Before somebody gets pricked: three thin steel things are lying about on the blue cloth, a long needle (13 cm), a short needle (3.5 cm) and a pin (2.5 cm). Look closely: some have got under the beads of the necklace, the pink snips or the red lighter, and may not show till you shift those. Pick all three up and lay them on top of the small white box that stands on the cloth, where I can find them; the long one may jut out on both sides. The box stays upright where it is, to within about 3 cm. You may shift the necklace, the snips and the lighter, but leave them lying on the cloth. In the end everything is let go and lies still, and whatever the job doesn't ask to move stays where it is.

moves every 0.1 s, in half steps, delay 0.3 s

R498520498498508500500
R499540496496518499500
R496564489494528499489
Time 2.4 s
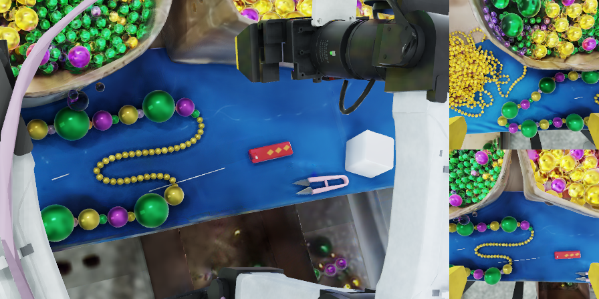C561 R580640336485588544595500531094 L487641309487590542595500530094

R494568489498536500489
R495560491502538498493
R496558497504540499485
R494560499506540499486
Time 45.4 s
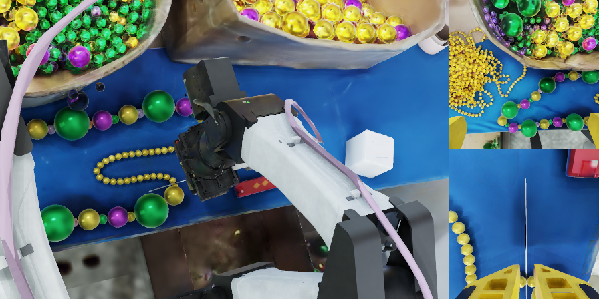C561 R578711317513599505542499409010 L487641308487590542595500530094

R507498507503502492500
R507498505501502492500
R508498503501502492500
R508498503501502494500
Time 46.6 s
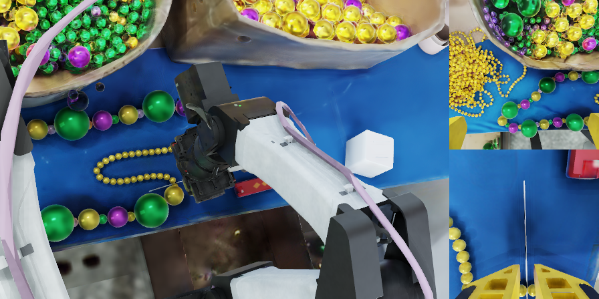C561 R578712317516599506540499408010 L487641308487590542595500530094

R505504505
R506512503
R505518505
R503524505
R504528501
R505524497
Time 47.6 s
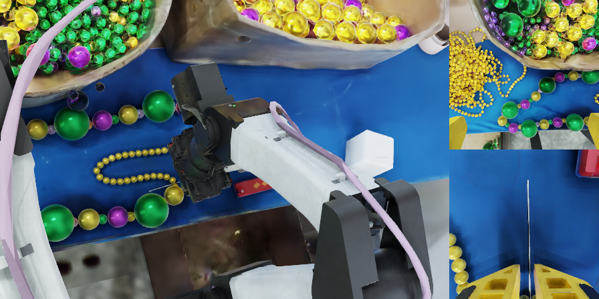C561 R578715317516599506540499408010 L487641308487590542595500530094

R505510495
R505508495
R505506497
R505506497
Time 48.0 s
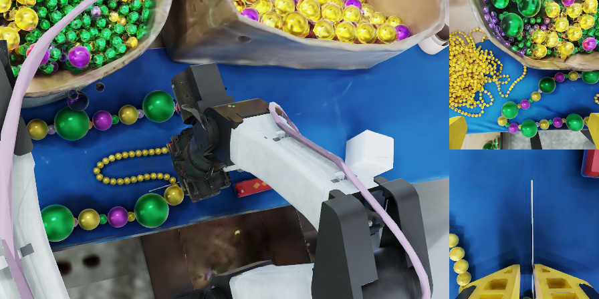C561 R578716318516599506540499408010 L487641308487590542595500530094

R505506497
R505506497498502498490
R503508496498502498490
R503508496
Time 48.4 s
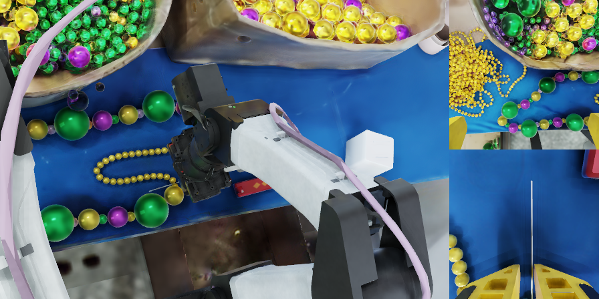C561 R578716318515599506541499409010 L487641308487590542595500530094

R503508496
R503500496
R501492496
R508492499
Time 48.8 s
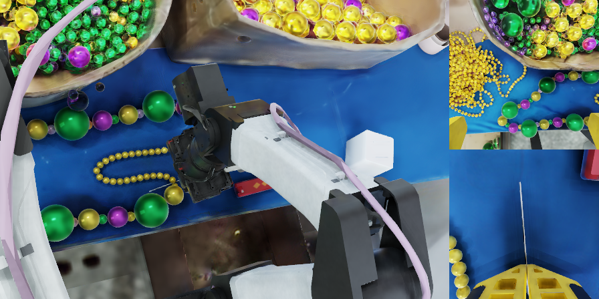C561 R578716318516599506541499409001 L487641308487590542595500530094

R516490502
R533490509
R544492515
R551490522
R552488528502494500500
R548478531502492500500
R544468533502492500500
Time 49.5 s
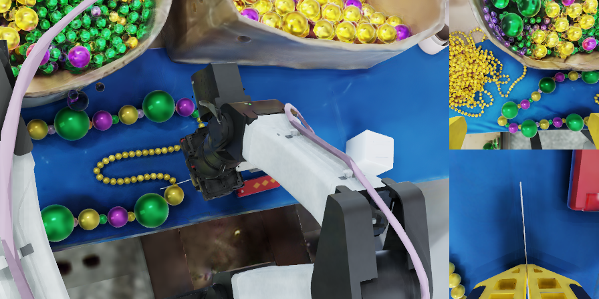C561 R585716319516599504537498407001 L487641308487590542595500530094

R533456533504490501500
R528450528502490500500
R520452517500492502500
R512454512500494502500
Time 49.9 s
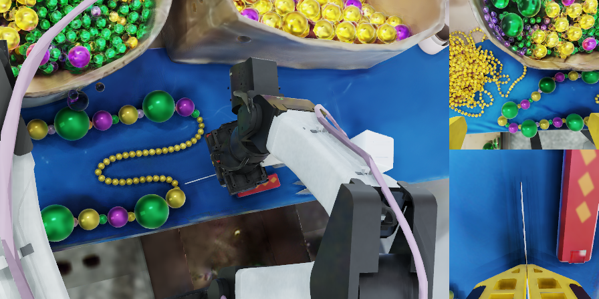C561 R594713323517599505537498407001 L487641308487590542595500530094

R505464509502494502500
R497472506
R495476507
R495476509
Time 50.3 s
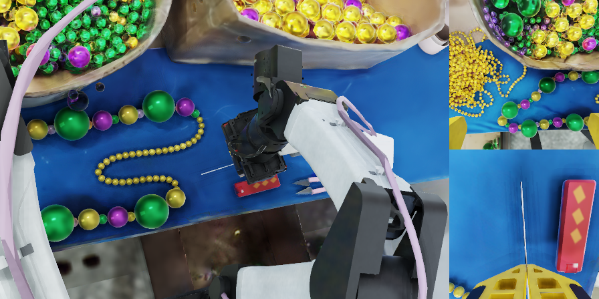C561 R597709324517599504539497408001 L487641308487590542595500530094

R494476511506498503500
R494476511506498503500
R494480511506500503500
R495490507
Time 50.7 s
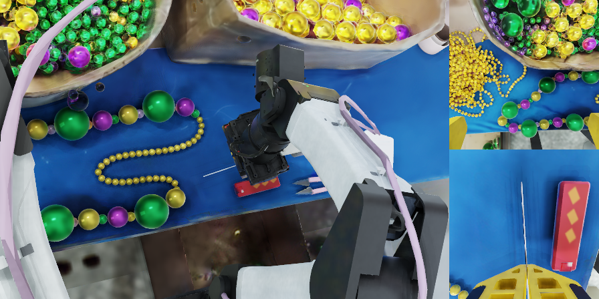C561 R597709324517599503540496408001 L487641308487590542595500530094

R496498501
R496500499
hold
hold
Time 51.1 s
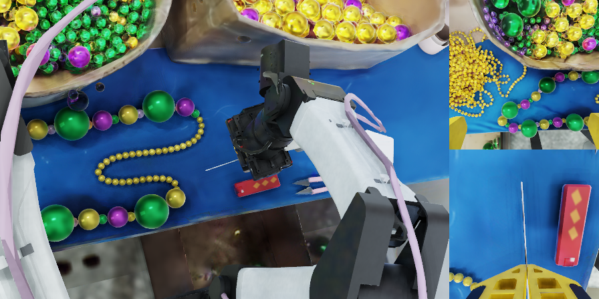C561 R597706325516599505540498408001 L487641308487590542595500530094

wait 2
R514492504
R525484506500504500500
R551476510500506498500
R571476511498506500500
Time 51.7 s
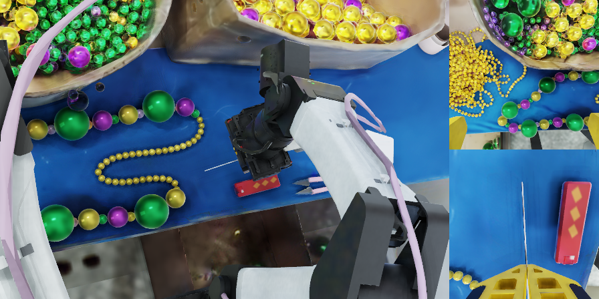C561 R597706325515599505540499408001 L487641308487590542595500530094

R570480506498504500500
R572486505496502499500
R570490504492502501500
R578490508492502501500
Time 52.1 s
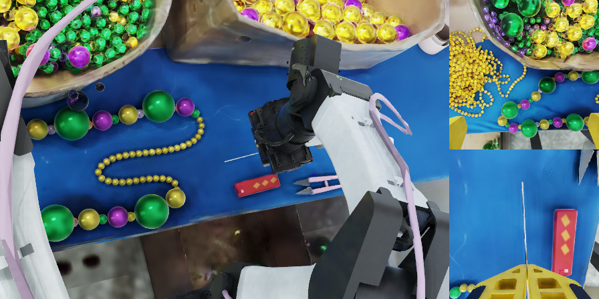C561 R608701328517598507532502405001 L487641308487590542595500530094

R554496506494500501500
R552498504494498501500
R558498505493500503500
R575494511495502503500
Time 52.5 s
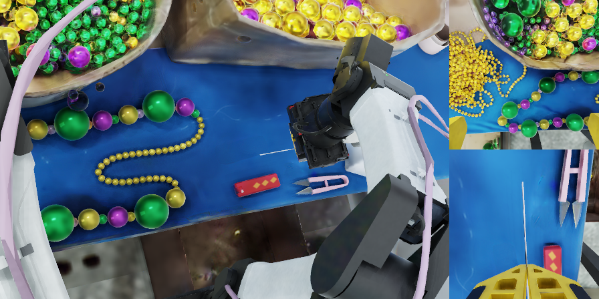C561 R620697330518598506527501404001 L487641308487590542595500530094

R587494511496506501500
R583500510495504503500
R577504512493504503500
R579508512495504503500
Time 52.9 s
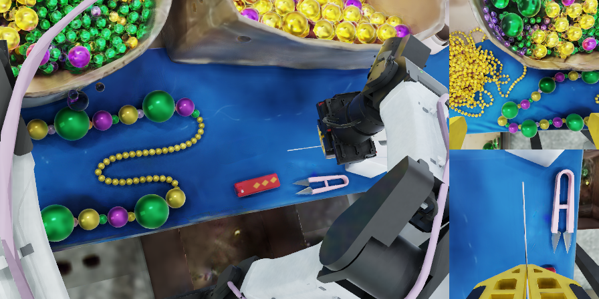C561 R632695332518598505523501403001 L487641308487590542595500530094

R573510511495504503500
R566512508495504503500
R550514505495502503500
R540516504495500503500
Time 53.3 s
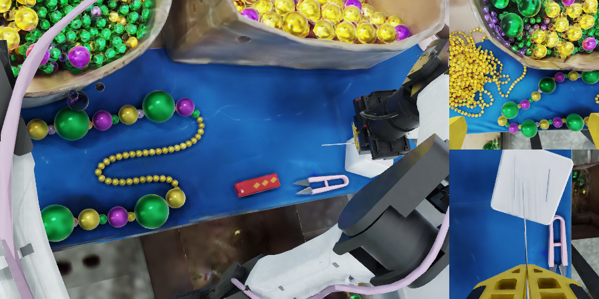C561 R645693334518598504518501402001 L487641308487590542595500530094

R534518503495500505500
R530518502495500503500
R526520502
R520520501495500503500
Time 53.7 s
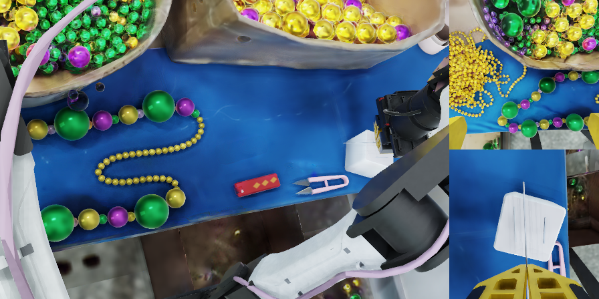C561 R653693336518598503515500401001 L487641308487590542595500530094

R518518503
R514522502
R510528499
R508532499
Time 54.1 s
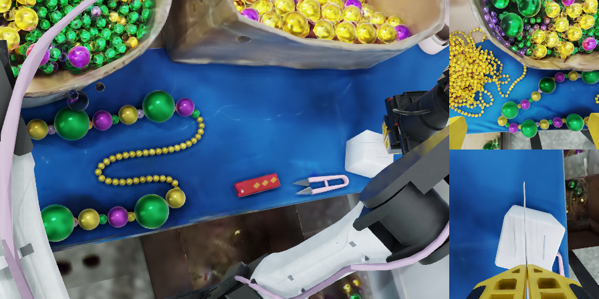C561 R657694336518598502514500401001 L487641308487590542595500530094

R508530499
R506526501
R504524501
R504522501
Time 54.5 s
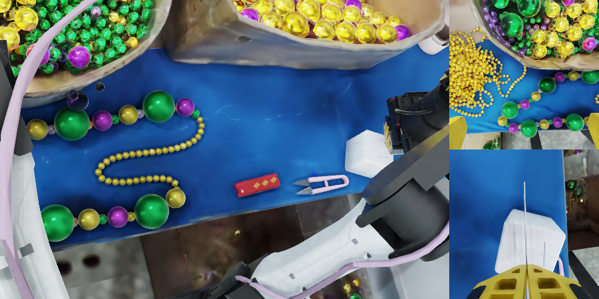C561 R658695336517599501514499401001 L487641308487590542595500530094

R504522501
R504524499
R502520498
R500514498
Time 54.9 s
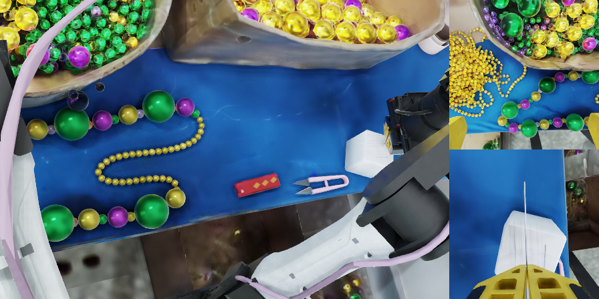C561 R658695336517598502514499401001 L487641308487590542595500530094

R498508498
R496506497
R498504498
R498504498
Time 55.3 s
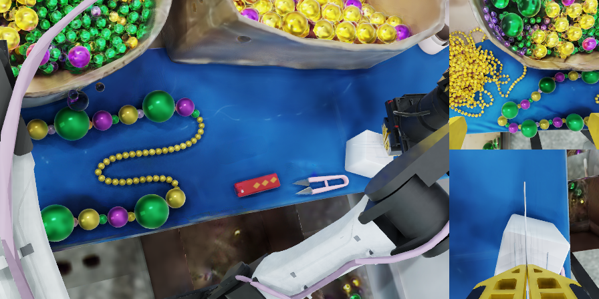C561 R659697336517599501515499401001 L487641308487590542595500530094

hold
hold
hold
hold
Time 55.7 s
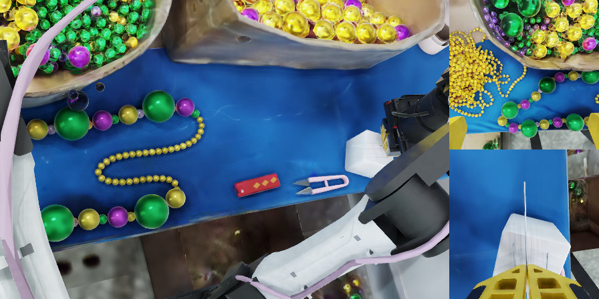C561 R659698336516599501515498401001 L487641308487590542595500530094

R500506498
R501512496
R501510496500502500514
R502506498502502500510
R504500503502500498507
R504498503
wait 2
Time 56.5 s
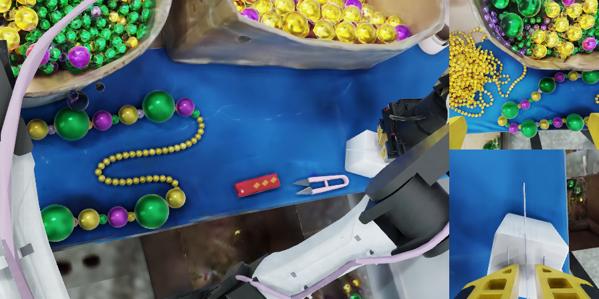C561 R659700335516599501514498401011 L487641308487590542595500530094

R500492500
R500484500
R501470496500500500509
R501454494500500500509
R503432492502500500526
R503416492502500498521
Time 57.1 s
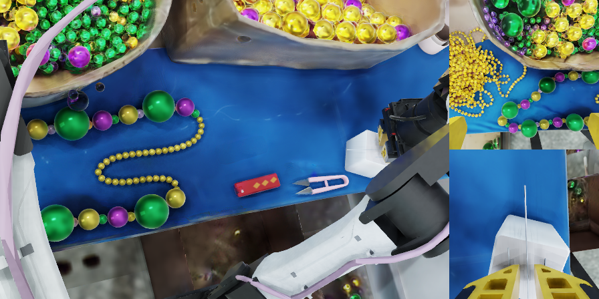C561 R658700335516599500514498401014 L487641308487590542595500530094

R501410490502500498531
R496406487502500498521
R494416485502500498540
R492424485502500498535
